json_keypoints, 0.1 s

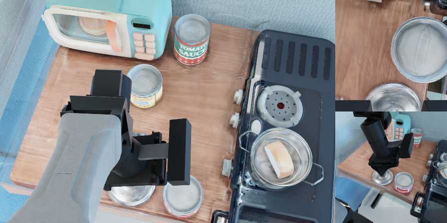R 245 25 30, 3 -34 -94, -99 -17 2, 14. Camera 88 -78 747, 37 8 -92, 21 -98 0
{"arm": {"points": [241.1, 65.7, 142.7, 261.9, 28.2, 29.3, 228.4, 22.5, 30.2]}}

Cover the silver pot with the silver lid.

{"arm": {"points": [233.4, 63.7, 201.3, 245.3, 24.9, 87.9, 225.6, 21.5, 88.7]}}
